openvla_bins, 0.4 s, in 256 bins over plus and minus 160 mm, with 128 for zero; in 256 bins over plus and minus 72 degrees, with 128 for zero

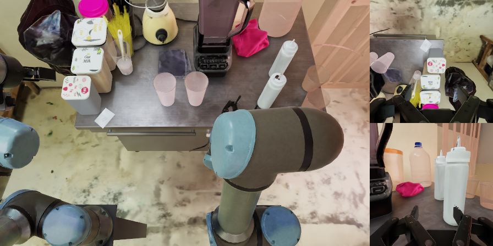R 257 -83 1056, 52 -72 46, 85 48 -20, 72. L -402 -125 704, 2 -8 100, -100 1 2, 88. Camera 1016, -1 -40 -92

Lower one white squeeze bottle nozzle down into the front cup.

148 133 130 126 131 135 208 128 128 128 128 128 128 255
